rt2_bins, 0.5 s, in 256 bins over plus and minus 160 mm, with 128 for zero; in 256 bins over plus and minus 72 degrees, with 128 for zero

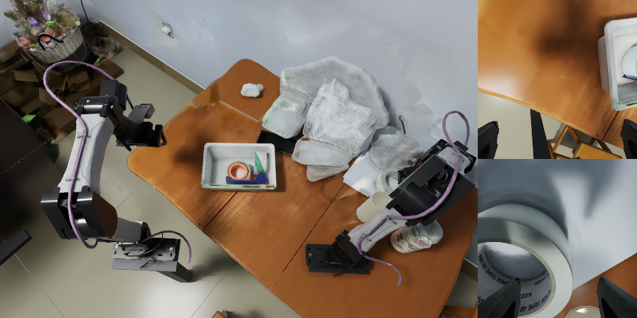R 219 -558 72, 2 -1 -100, -98 -20 -1, 56. L 284 290 234, 25 -25 -93, -13 -97 23, 88. Camera -165 -4 959, 48 2 -88, 4 -100 0

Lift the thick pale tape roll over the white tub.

0 124 133 119 131 130 128 210 128 128 128 128 128 128 1
